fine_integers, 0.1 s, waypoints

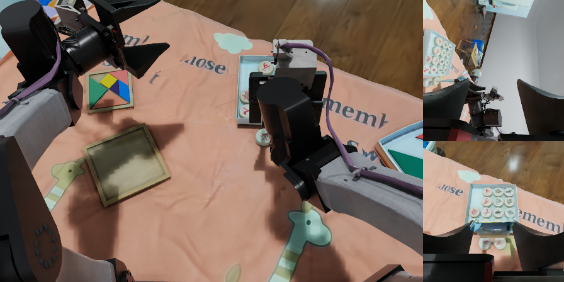R 361 -71 133, 93 -2 -37, -2 -100 1, 69. L 416 142 265, 72 -68 -13, 17 -1 99, 86. Camera -3 3 718, 42 8 -91, 3 -100 -8
36109,-7061,13327,25853,-239,17552,6912,41613,14210,26499,15465,7701,5163,8642

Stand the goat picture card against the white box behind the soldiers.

35596,-7773,12141,26005,-364,17111,5854,41571,14271,26401,15445,7660,5194,8670
